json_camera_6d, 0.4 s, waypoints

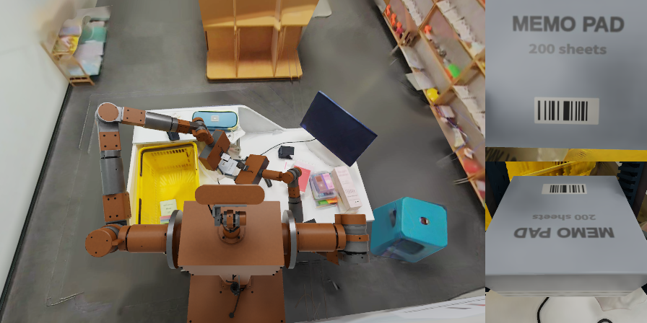R -49 33 1244, -79 -11 60, 44 -79 43, 75. L -84 17 1248, 30 57 77, -43 80 -42, 74. Camera 1370, 1 -47 -88
{"right": {"position": [-0.049, 0.033, 1.244], "rotation": [-0.426, -0.607, -0.671, 0.438, -0.787, 0.434], "gripper": 0.075}, "left": {"position": [-0.084, 0.017, 1.248], "rotation": [0.853, 0.200, -0.482, -0.427, 0.799, -0.424], "gripper": 0.074}}

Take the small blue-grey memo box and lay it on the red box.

{"right": {"position": [-0.049, 0.033, 1.244], "rotation": [-0.427, -0.607, -0.670, 0.437, -0.787, 0.435], "gripper": 0.034}, "left": {"position": [-0.091, 0.004, 1.230], "rotation": [0.853, 0.199, -0.482, -0.428, 0.797, -0.427], "gripper": 0.088}}
